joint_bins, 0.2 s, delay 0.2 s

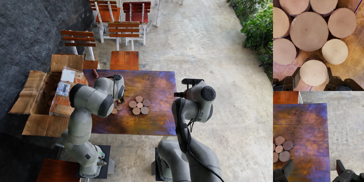R joints -6 -63 -6 -163 -1 126 -9, 350 -345 385, 46 -1 -89, 0 -100 1, 87. L joints -38 24 16 -133 -17 155 -127, 477 117 23, -2 1 -100, 87 49 -1, 55. Camera -149 -35 1277, 50 1 -86, 4 -100 1

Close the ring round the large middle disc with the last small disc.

128 128 128 128 128 128 128 255 128 128 128 128 128 128 128 41
